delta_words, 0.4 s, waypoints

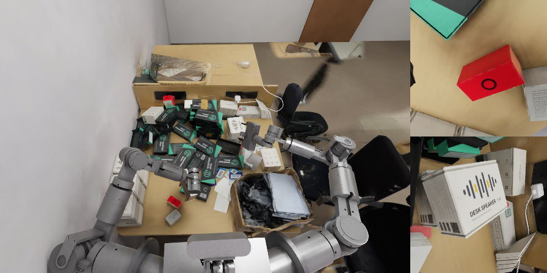R 240 1146 845, -32 59 74, 18 -73 66, 96. L -135 1298 479, -25 97 -1, 40 10 -91, 96. Camera 1415, 0 82 57, 100 0 0

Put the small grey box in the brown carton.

R right 0 L left 41 down 11 near 104 tipnear 1 ccw 18 tipright 8
